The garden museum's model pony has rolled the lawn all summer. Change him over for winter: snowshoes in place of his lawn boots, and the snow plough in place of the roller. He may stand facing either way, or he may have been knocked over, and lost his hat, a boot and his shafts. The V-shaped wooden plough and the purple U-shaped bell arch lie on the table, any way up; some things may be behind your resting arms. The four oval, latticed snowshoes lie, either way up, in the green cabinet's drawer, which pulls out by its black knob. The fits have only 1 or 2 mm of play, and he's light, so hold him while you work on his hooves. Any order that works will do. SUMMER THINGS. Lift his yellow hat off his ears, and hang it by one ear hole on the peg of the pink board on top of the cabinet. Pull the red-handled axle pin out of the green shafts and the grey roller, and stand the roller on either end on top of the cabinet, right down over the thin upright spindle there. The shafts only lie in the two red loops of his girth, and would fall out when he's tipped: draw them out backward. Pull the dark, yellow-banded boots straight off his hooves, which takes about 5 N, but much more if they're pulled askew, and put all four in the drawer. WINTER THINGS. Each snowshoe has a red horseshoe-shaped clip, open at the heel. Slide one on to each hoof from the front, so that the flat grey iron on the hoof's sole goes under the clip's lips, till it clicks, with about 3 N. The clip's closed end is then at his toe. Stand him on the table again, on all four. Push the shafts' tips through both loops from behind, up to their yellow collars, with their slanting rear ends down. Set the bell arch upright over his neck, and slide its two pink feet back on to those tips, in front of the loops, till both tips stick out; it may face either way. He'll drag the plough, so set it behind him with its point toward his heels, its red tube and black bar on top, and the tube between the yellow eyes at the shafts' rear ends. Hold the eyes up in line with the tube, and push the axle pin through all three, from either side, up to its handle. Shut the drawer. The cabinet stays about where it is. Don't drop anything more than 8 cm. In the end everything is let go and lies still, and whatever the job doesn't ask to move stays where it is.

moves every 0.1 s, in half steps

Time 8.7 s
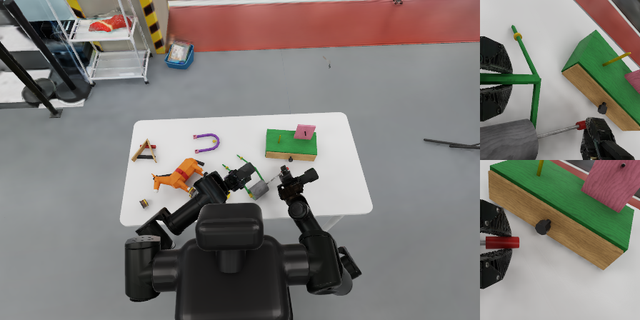C562 R559813406508569572549560437017e584757279 L511802396540571559559529425014e427756307

R521496513
R515498513
R515482511
R510466507
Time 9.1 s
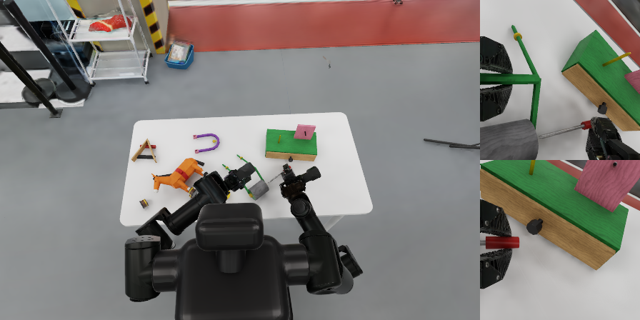C562 R561812408508569572549560436017e585757280 L511802396540571559559529425014e427756307

R506462504
R506466504
R506480504
R504490504
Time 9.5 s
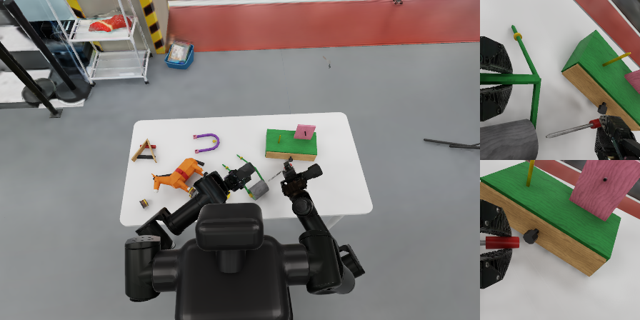C562 R561807408508569572549560437017e586756281 L511802396540571559559529425014e427756307

R504496502
R504496502
R504496502
R504498502
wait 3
L496494508
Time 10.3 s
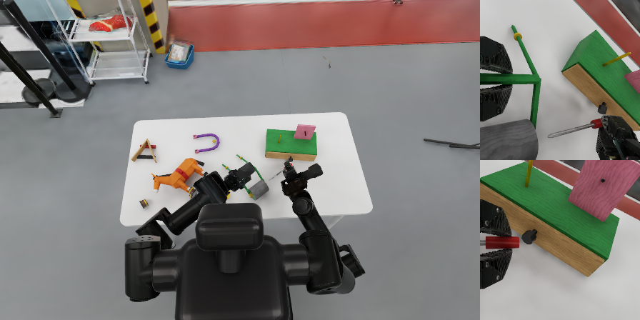C562 R561807408508569572549560437017e586756281 L510802396540571559559529425014e426756307

L489486515
L478476531
L469468542
L470470560502506500490
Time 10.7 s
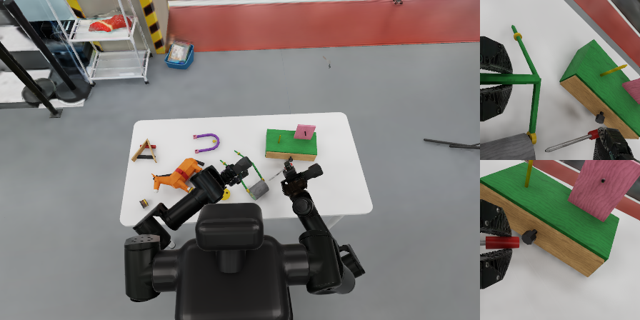C562 R561807408508569572549560437017e586756281 L507798402541571558558529424014e424753311

L474476570504512502490
L481486551504510502490
L495496550504516502490
L506504559506524502490
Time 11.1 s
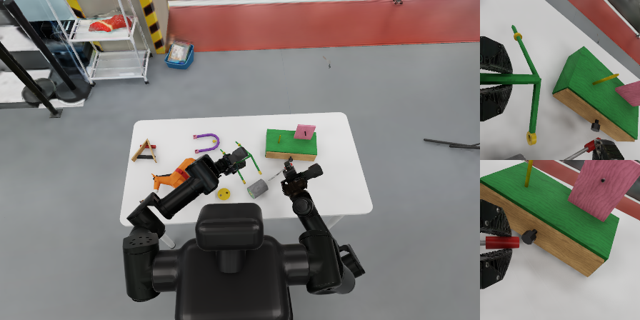C562 R561807408508569572549560437017e586756281 L505796413547570555549531419014e420747319

L496502564506520506490
L498510558506520506490e497458544
L505512552506522502490e504462538
L497516548504518504490
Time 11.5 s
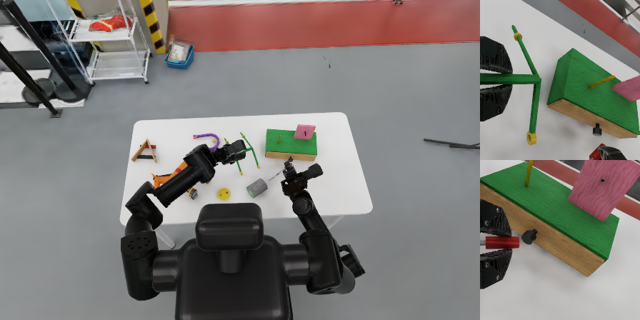C562 R561807408508569572549560437017e586756281 L506798424553569550536535414014e420740327

L496512532502510504490
L505512520502508502490
L505516514502508500490
L499518514500506502490
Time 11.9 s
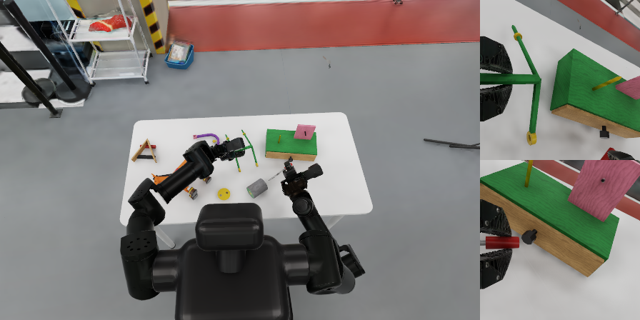C562 R561807408508569572549560437017e586756281 L506801428554569548530537412014e422738329

L501514512
L505510510502504500490
L504512504
L500516500
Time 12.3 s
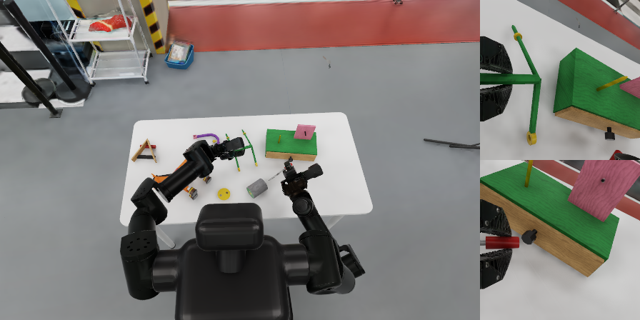C562 R561807408508569572549560437017e586756281 L506803430555569547529538412014e424737330

L502514498
L504510496
L502506498
L504502498e498492506
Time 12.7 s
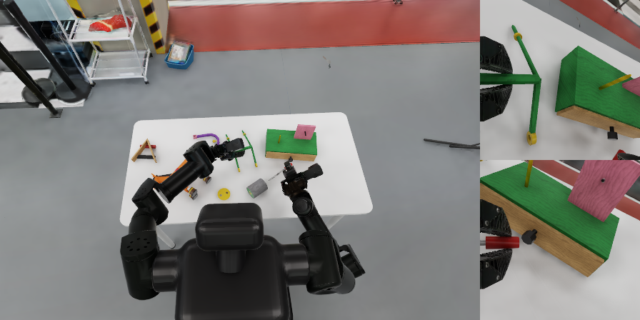C562 R561807408508569572549560437017e586756281 L506805430555569547529537412014e424737330

Le498492506
hold
hold
hold
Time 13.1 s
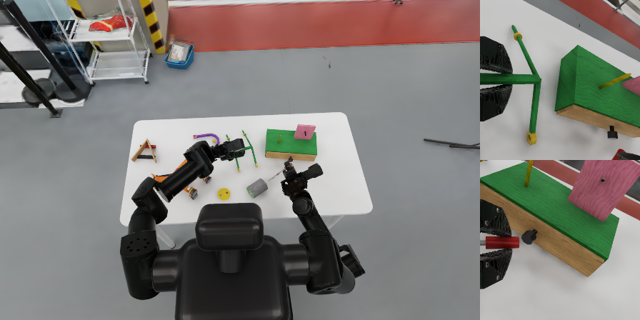C562 R561807408508569572549560437017e587756281 L506805430555569547528538412014e424737331

hold
R494482498500492496490 L500500498498500500521
R488466495500482494490 L498500500500500500521
R475454490503474490490 L498500502500500500518
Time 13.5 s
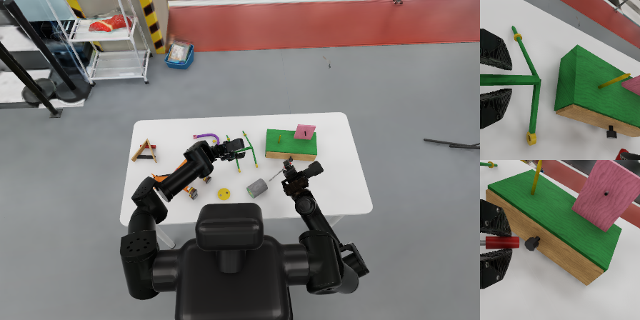C562 R559802408504568573556559442017e590754281 L506805430555569547528537412028e424737331

R465454484503468486490 L500500500500500500508
R443468474503464486490 L491490491
R434482472503464486490 L481478483
R451496479501478492490 L485482487
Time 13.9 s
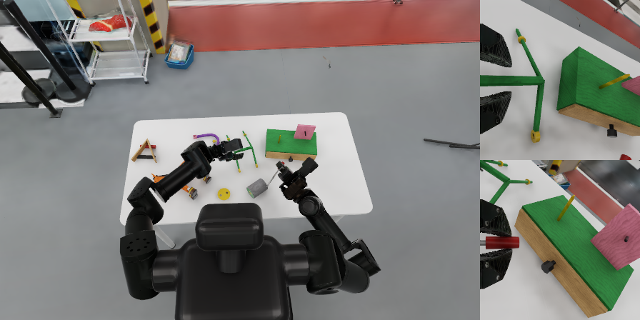C562 R549797404493567574572554457017e597749281 L503803429555569547528538412033e420736330

R455498479501480492490 L475476478
R443498476501472490490 L460468467
R445500479501474492490 L458470473
R453498481502480492490 L462472472
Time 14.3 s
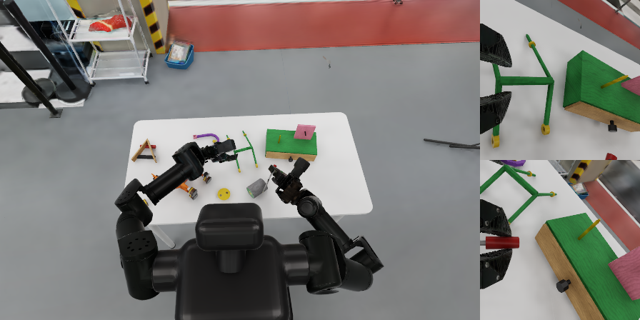C562 R540797400486567573581550470017e599748283 L496797423555569547528538412033e410735326

R449500479503478490490 L454470465
R441500476501474490490 L438470466
R465498486500484494490 L465480478
R465496488502484496490 L465482476
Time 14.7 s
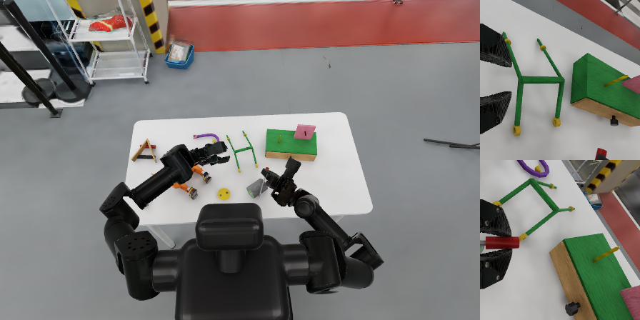C562 R531797396480568571587545482017e600747285 L487793418555569547528538412033e400733321

R455500481502480492490 L454478467
R445500477503476490490e493504514 L434474468
R463498486500484494490 L461482478
R461498486500484496490 L463482476
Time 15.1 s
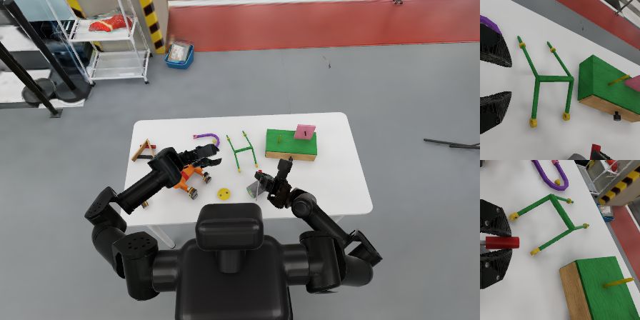C562 R523797393474568568591540494017e599747287 L477789412555569547528537412033e391730315

R453498483502478492490 L454478467
R443500476502474492490 L438472468
R465498486500484496490 L463480478
R465498486500486494490 L463482478
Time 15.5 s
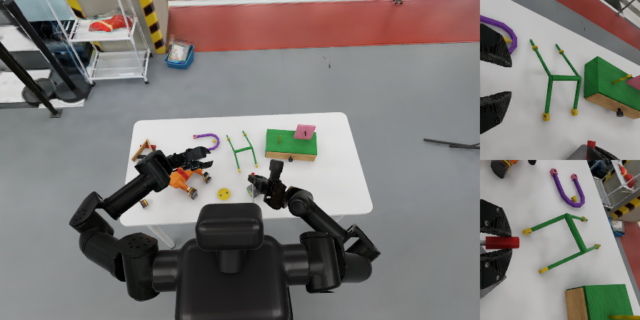C562 R515797389468569565593536507017e599747291 L468785407555569547528537412033e383726308

R455498481502480492490 L454478467
R441498476502474492490 L436474466
R463498486502484494490 L463480478
R463496488502484494490 L463482478
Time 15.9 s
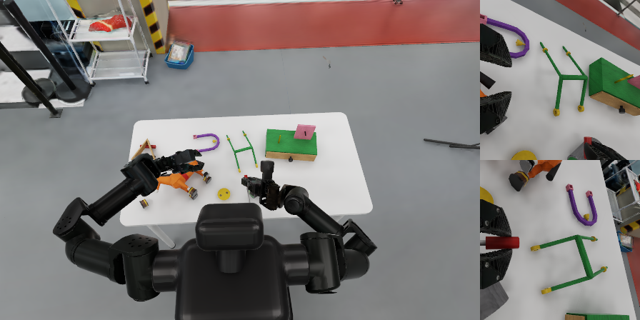C562 R507797386463570561593531521017e597747295 L458781402555569547529537412033e376720301

R453500481501480492490 L456476469
R443498478501476492490 L436474466
R465498488502484494490 L461482478
R465498488502484494490 L461484478
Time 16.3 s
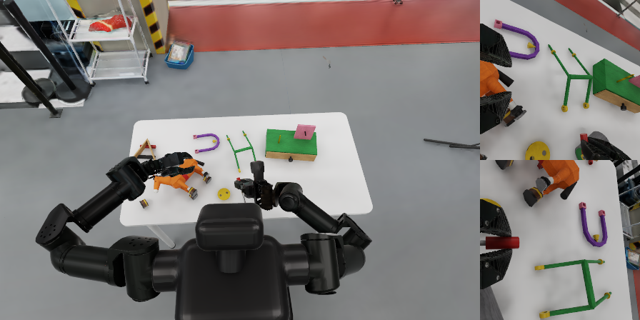C562 R499797383459572556591526533017e594748300 L449777396555569547529537412033e370713293

R455502481501480492490 L456478469
R443498478501476492490 L436474466
R463498486502484494490 L461484478
R463498486502484494490 L459484477
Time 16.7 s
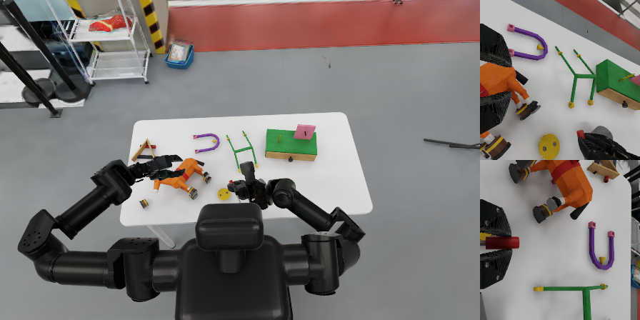C562 R491797380456573552587522544017e590748305 L440773391555569547529537412033e366705287

R455500479501478492490 L454478469
R443498478502476492490 L434474468
R465498488502484494490e473506518 L459484479
R455500481500480494490 L459486479
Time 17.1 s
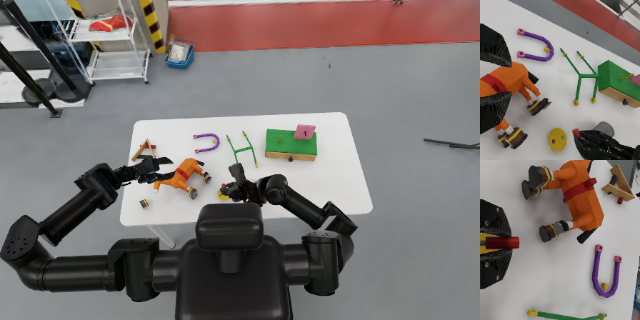C562 R482797375453576545580516557017e584748311 L430768385556569547528538412033e364693279

R443498478501474490490 L452482469
R445496481502476492490 L449486475
R445500481502474492490 L463492482
R440508474503470488490 L475492482
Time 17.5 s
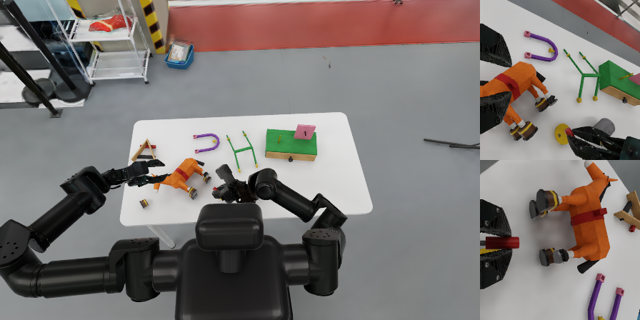C562 R472798371451579537569510571017e576747318 L423765381556568547528538412033e364686274

R451502481502478492490 L479496489
R461518484503476490490 L492500494
R465540484503468486490
R467550484501470488490
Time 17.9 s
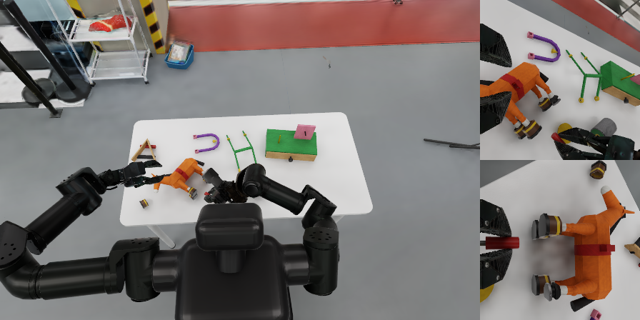C562 R463802367450582528554505584017e569744325 L421764380555569547528538412033e364684273

R485552491502480492490
R494548494502486494490
R497528492500492496490
R498522498
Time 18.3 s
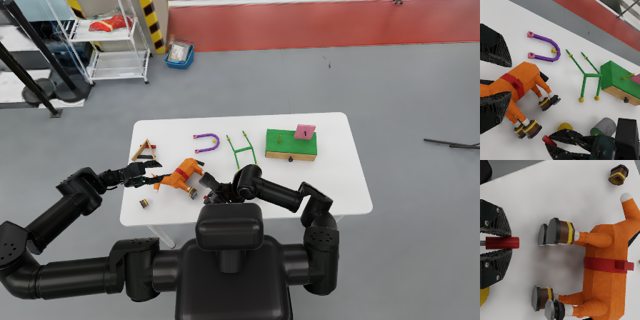C562 R462810366451583524547502588017e567743328 L421764380555569547528538412033e364684273

R496522500500498500490
R498526496
R498522496500498498490
R498518498
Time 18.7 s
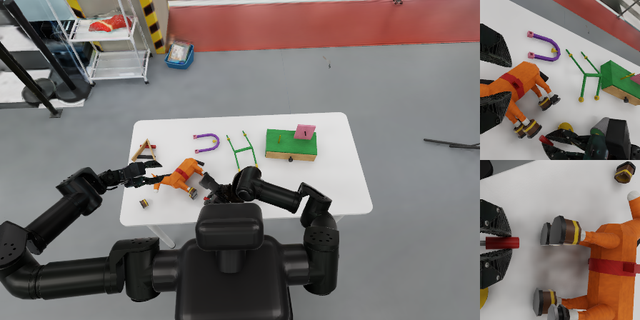C562 R462814366451584524547502588017e567743328 L421764380555569547528537412033e364684273

R496512498
R498512498
R498514498
R498516496
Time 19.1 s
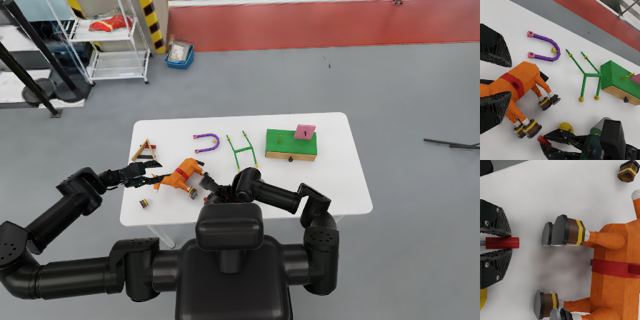C562 R462817367451584524546502589017e567743328 L421764380555569547528537412033e364684273

R498510496
R498504496
R496500498
R496500498
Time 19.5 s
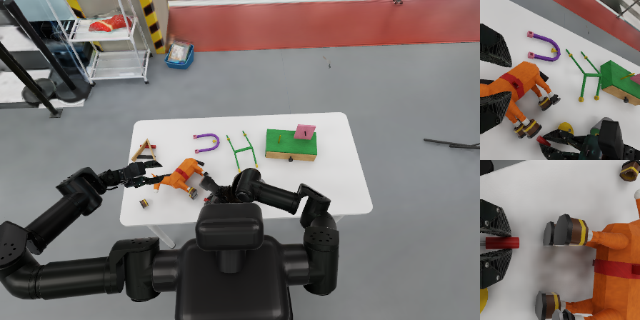C562 R462817366451584524546502589017e567743327 L421764380555569547528537412033e364684273

hold
hold
hold
R500500500500498500519
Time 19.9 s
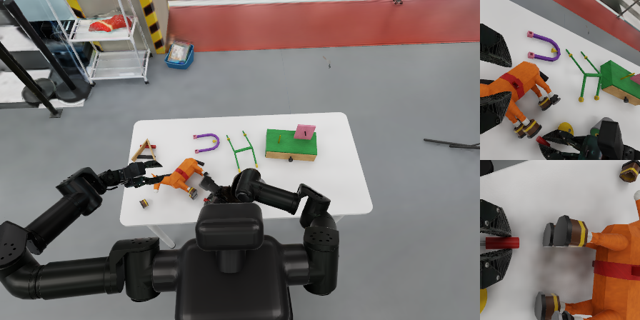C562 R461818366451584523546502589017e566744327 L421764380555569547528537412033e364684273

R500500500500498500519
R502500502500500500516
R502500502500500500507
hold
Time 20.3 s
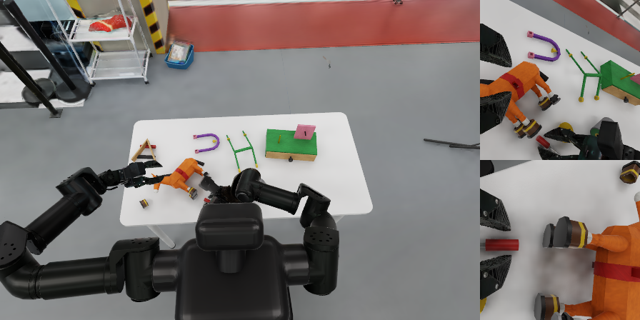C562 R461818366451584523546502589033e566743327 L421764380555569547528537412033e364684273

hold
hold
hold
R508488497
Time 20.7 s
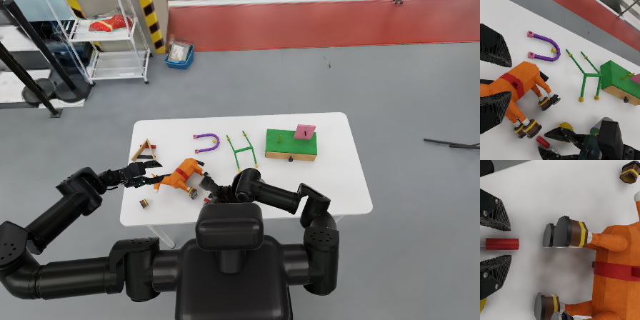C562 R462817366451584523546502589033e567743328 L421764380555569547528537412033e364684273

R516476493
R532466500502496500540
R544462505502490502540
R559468516502484502539
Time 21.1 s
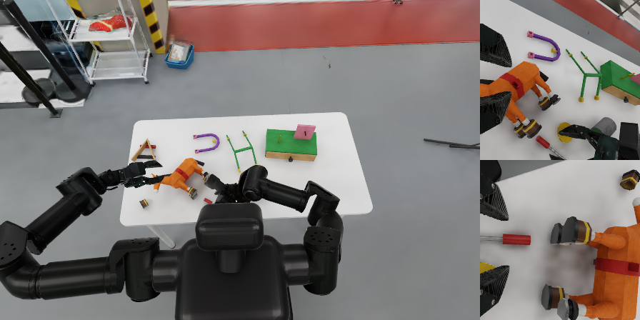C562 R469811366449583520541503591065e574740328 L421764380555569547528537412033e364684273

R563476522504482500521
R557486522504484498509
R543492517502486500500
R535496514502488500500
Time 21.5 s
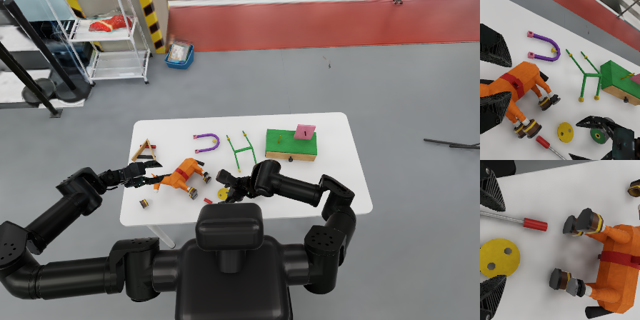C562 R478809369446583516531502595080e584732330 L421764380555569547528537412033e364684273

R531500512502490500500
R523500509502492500500
R520500507502494500500
R514498505500494500500
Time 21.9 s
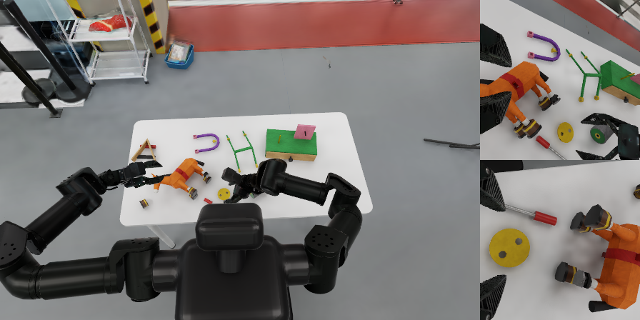C562 R483809372445583514525500597080e589729330 L421764380555569547528537412033e364684273

R512500503
R512500507502496500500
R514502505502494500500
R516500505
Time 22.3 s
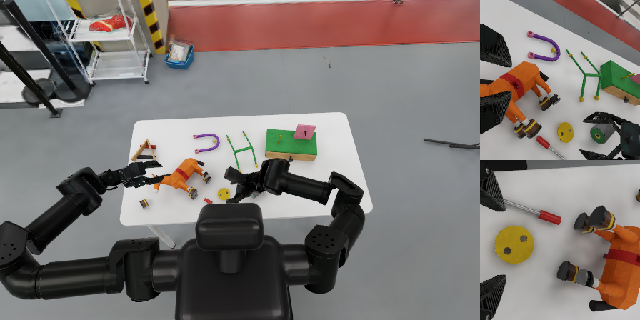C562 R486808373445582513522500598080e590727330 L421764380555569547528537412033e364684273

R510500505
R504500502
hold
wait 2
R492512499500498500500
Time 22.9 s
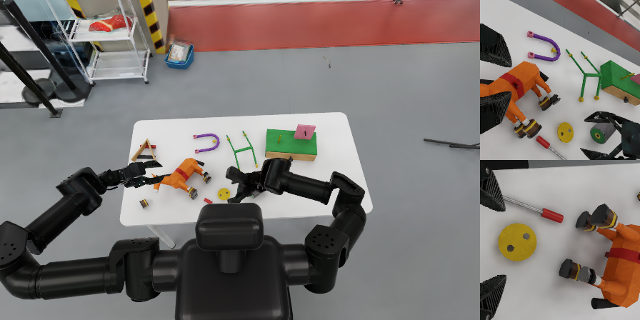C562 R487809373445582513522499598080e590727330 L421764380555569547528537412033e364684273

R484524501
R478536501
R474540500500498502500
R478536501
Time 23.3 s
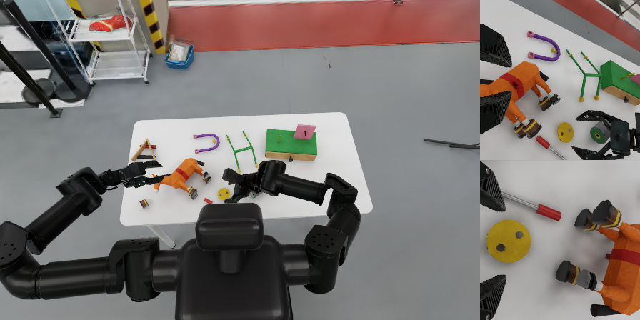C562 R482815375444582513521499598080e587729331 L421764380555569547528537412033e364684273

R482532499
R488522499
R490514497
R496506498
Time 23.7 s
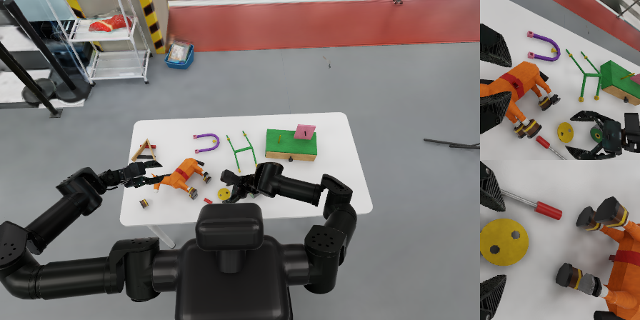C562 R480818375444582513521499598080e584731331 L421764380555569547528537412033e364684273

R496502498
R498502498500500500460
R498502498500500500460
R498502498500500500460
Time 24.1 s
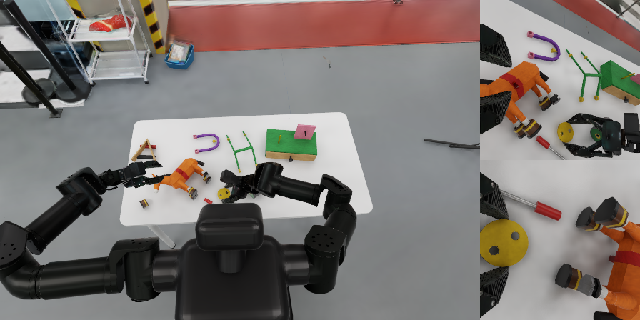C562 R480819375444582512520499598061e584731331 L421764380555569547528537412033e364684273

R500500498500500500460
R500500500500500500460
R500500500500500500460
R504484498
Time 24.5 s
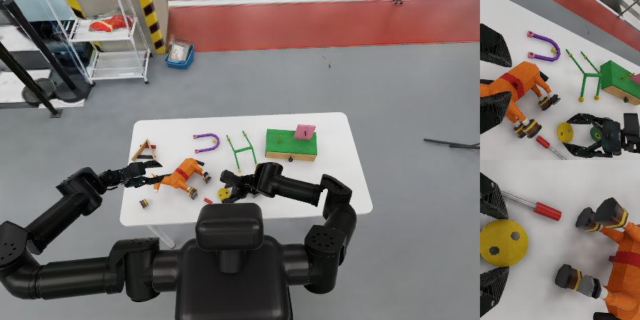C562 R480819374444582512520499598061e584732331 L421764380555569547528537412033e364684273

R508466499
R514434501
R518414503
R516422505
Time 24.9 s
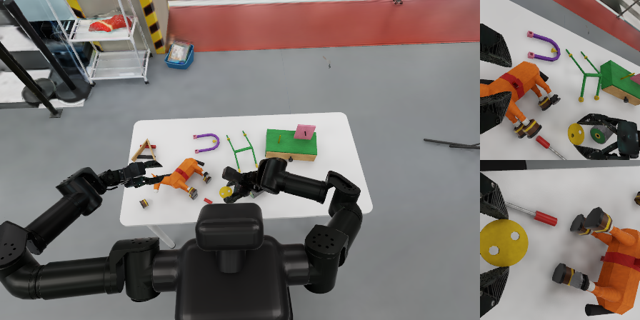C562 R483807373444582512520500598061e588727331 L421764380555569547528537412033e364684273

R510440505
R506470502e508498497
R502486504e500504496
hold
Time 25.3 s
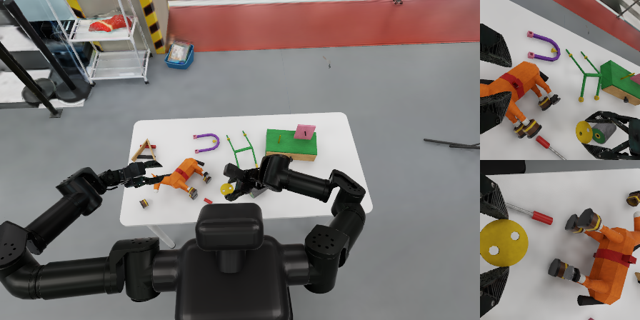C562 R484802374444582513521499598061e591725331 L421764380555569547528537412033e364684273

hold
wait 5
R517496513504494496490
R536494526511490491490
R556490540519486487490
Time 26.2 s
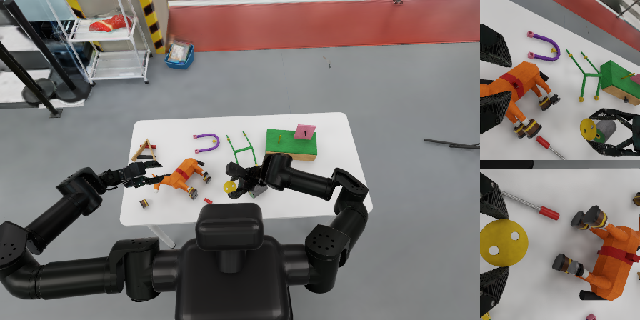C562 R489800377447583514515493599061e593722331 L421764380555569547528537412033e364684273

R560488538521482487490
R552492531517486489490
R552492531515486487490
R556490536519484487490
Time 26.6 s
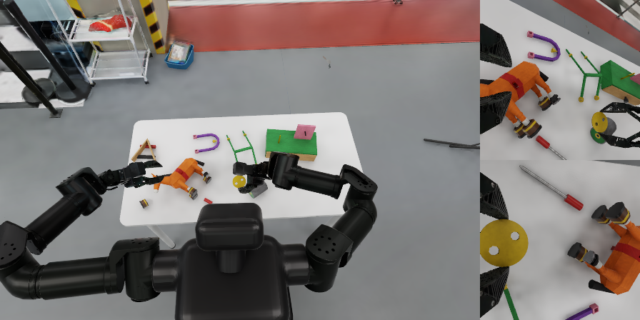C562 R500798384452586519503480598061e598716331 L421764380555569547528537412033e364684273

R558490540519486487490
R558492534517484487490
R560490538519482487490
R560492538517486487490
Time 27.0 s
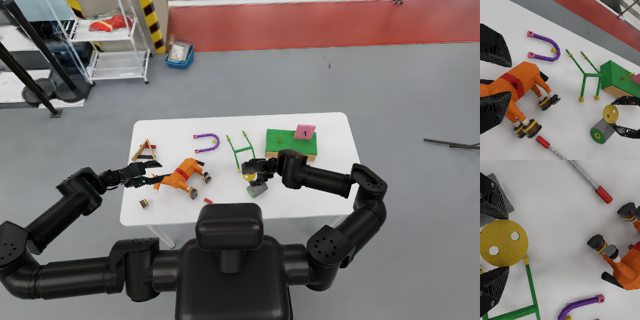C562 R512796392457587525489467594061e603710329 L421764380555569547528537412033e364684273

R560492536517486487490
R562490538519484485490e523488479
R562492538517486487490e523490479
R558492536517486489490
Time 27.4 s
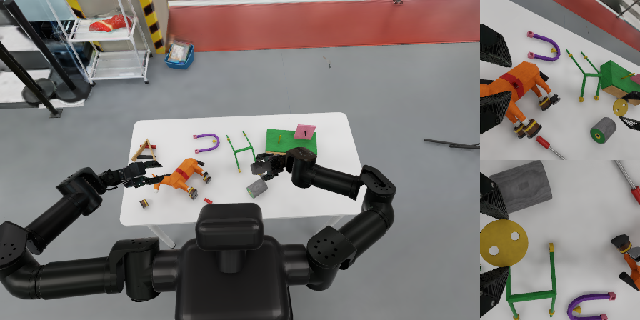C562 R523794399462587532475457587062e607707325 L421764380555569547528537412033e364684273

R564492540519484485490
R562492538517486487490
R560492536517484487490
R564490538519484485490
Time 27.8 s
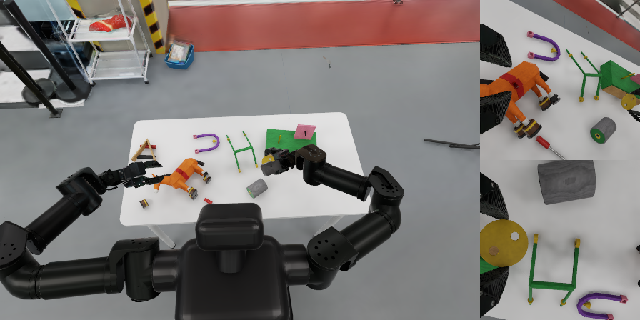C562 R535792407466585539461449577062e611704322 L421764380555569547528537412033e364684273

R562492538517486487490
R560492538517486487490
R565490542519484487490
R562490538519486487490
